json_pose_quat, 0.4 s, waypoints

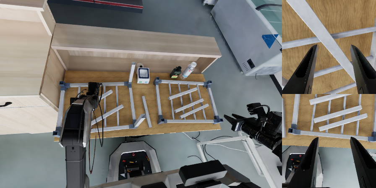R 253 -351 429, 70 1 -71, 1 -100 0, 43. L 487 320 134, 38 24 -89, 93 -8 37, 44. Camera 161 186 947, 39 -22 -89, -14 -97 18
{"right": {"position": [0.253, -0.351, 0.429], "rotation": [0.002, -0.925, -0.002, -0.379], "gripper": 0.043}, "left": {"position": [0.487, 0.320, 0.134], "rotation": [0.046, 0.701, 0.675, 0.226], "gripper": 0.044}}

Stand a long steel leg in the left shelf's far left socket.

{"right": {"gripper": 0.044}, "left": {"position": [0.470, 0.359, 0.126], "rotation": [0.033, 0.573, 0.816, 0.066]}}
